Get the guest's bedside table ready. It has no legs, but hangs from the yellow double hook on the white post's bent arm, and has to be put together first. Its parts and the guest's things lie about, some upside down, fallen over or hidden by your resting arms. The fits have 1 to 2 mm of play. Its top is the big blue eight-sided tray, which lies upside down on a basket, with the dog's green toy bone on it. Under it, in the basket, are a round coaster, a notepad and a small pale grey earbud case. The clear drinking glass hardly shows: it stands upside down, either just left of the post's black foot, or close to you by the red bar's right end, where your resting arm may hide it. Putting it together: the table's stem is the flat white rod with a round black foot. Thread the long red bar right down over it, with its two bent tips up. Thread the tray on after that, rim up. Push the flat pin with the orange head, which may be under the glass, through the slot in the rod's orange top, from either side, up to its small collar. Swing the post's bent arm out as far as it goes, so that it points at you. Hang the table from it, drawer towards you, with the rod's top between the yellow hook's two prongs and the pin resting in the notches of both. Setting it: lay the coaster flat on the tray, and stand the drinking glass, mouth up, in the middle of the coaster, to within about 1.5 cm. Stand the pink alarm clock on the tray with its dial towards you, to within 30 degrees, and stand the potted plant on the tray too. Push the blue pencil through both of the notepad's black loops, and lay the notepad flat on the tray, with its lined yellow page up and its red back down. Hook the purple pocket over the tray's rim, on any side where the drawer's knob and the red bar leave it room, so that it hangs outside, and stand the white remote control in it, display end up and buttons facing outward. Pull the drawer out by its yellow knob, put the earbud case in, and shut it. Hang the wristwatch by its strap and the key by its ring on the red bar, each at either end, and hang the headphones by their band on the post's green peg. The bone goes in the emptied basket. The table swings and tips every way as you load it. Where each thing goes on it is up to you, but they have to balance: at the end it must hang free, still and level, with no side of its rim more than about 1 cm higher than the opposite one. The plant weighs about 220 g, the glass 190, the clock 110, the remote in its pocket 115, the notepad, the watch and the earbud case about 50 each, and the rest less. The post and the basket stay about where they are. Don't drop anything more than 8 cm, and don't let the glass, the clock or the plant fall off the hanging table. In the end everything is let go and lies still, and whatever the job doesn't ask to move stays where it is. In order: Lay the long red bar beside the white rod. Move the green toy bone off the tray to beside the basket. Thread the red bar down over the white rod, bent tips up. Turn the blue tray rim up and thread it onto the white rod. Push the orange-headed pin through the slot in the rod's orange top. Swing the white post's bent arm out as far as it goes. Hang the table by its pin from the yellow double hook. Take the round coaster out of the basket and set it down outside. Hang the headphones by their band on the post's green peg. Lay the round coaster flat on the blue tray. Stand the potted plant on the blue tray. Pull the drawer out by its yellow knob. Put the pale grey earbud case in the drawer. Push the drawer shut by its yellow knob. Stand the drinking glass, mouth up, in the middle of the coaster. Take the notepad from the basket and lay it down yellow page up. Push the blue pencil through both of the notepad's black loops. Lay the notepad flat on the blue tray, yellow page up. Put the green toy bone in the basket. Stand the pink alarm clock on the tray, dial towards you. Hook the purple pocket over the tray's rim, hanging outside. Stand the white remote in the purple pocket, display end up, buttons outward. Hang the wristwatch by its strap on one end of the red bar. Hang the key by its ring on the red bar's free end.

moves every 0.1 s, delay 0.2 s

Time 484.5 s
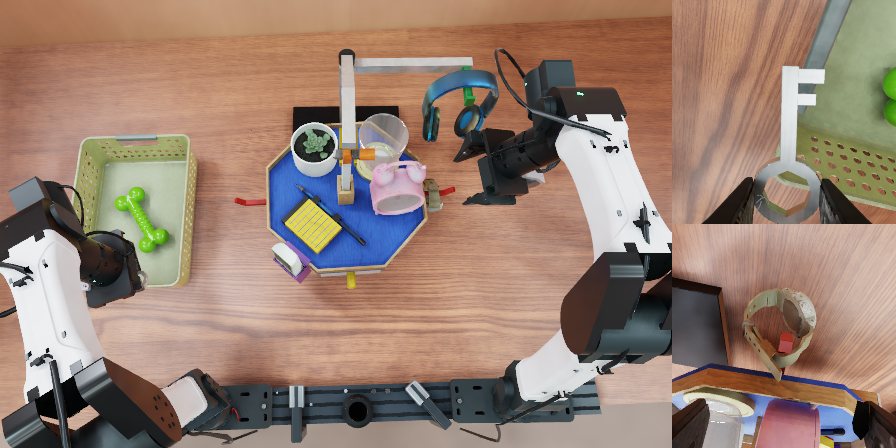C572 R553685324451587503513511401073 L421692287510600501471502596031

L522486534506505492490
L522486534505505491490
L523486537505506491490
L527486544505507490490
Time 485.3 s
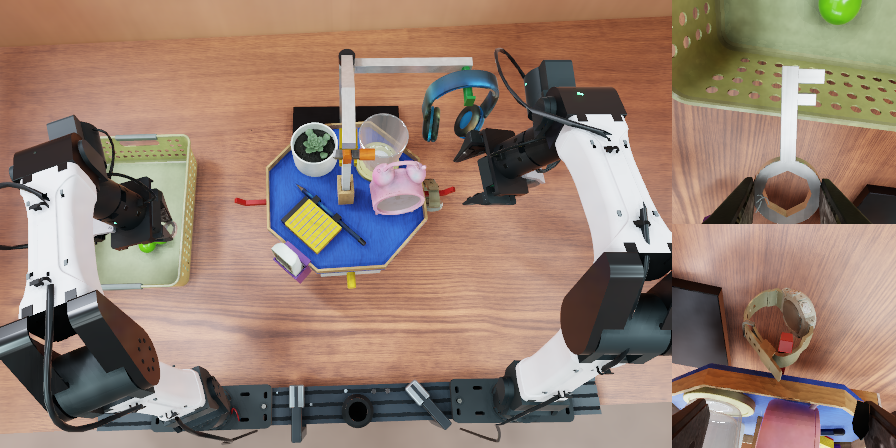C572 R553685324451587503513511401073 L433689308526597502487502599031

L526488532503505491490
L525491523504503493490
L525493516504502495490
L524494512504501496490
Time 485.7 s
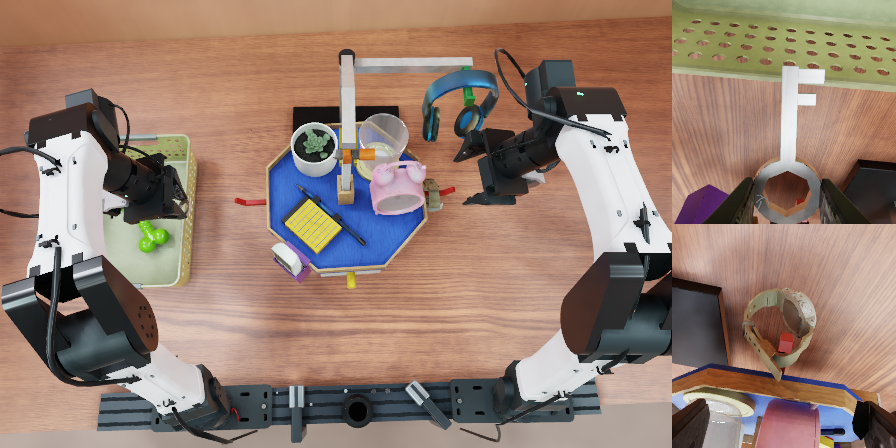C572 R553685324451587503513511401073 L439689317533594499494503600031

L521495511503500497490
L519496508502499497490
L518497507501499497490
L517498506501499497490
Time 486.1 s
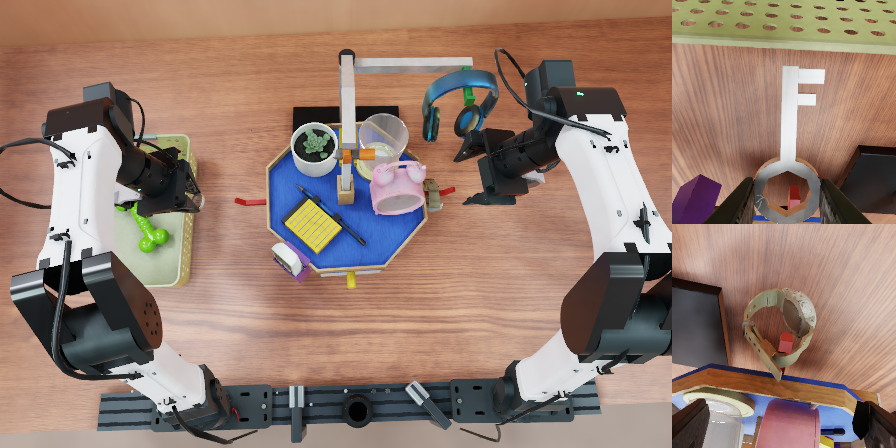C572 R553685324451587503513511401073 L443689319534594500496501600031

L517499505501499497490
L517499504501499497490
L515499502500499497490
L512498501500499497490
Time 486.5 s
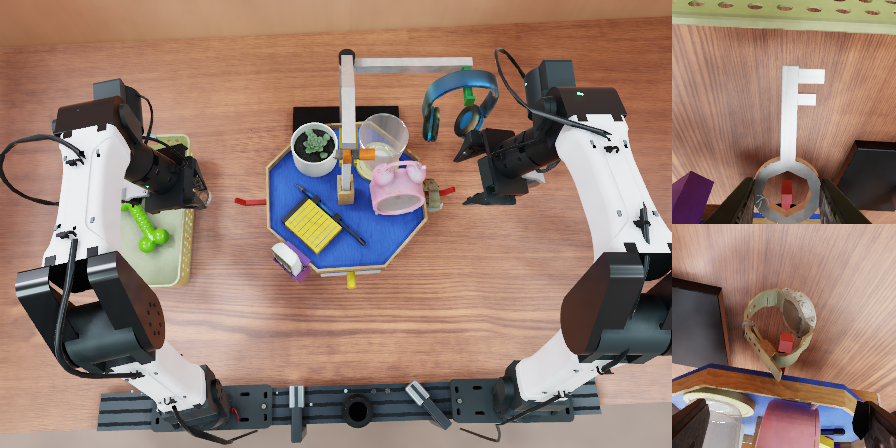C572 R553685324451587503513511401073 L446689321534594501496500600031

L510497501500499497490
L510497501501499497490
L510497501501499497490
L510497501500499497490
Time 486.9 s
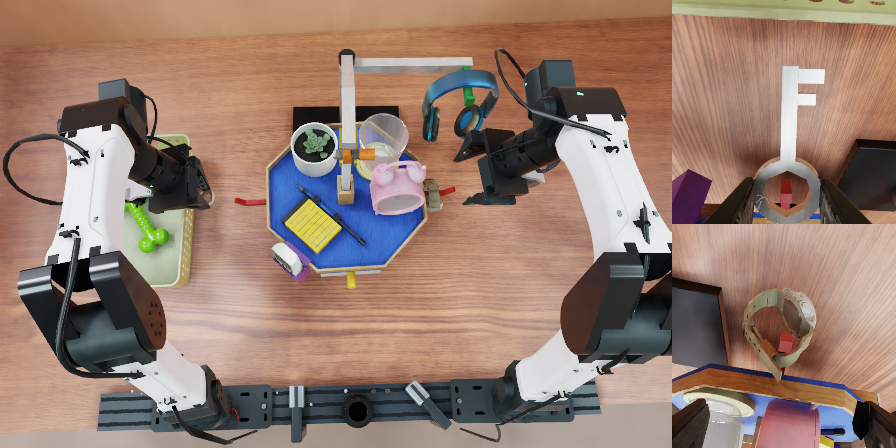C572 R553685324451587503513511401073 L446690321534594501496501600031

L508496501
L505497501
L502497501
L501497501
